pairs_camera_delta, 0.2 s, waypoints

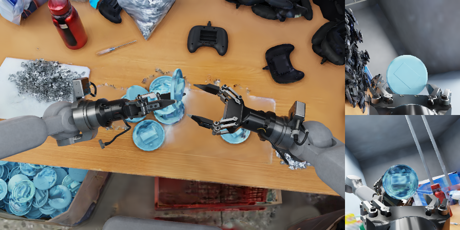R 47 -34 955, -94 -32 -9, 21 -79 58, 87. L 12 -38 933, 94 -18 -29, -25 22 -94, 83. Camera 1142, 0 -31 -95

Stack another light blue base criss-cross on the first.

R: position x=-16 y=-4 z=-5 rotation rx=+0.6 ry=-0.3 rz=-0.1 grip=+1 | L: position x=+0 y=+0 z=+0 rotation rx=+0.2 ry=-0.3 rz=-0.1 grip=-7
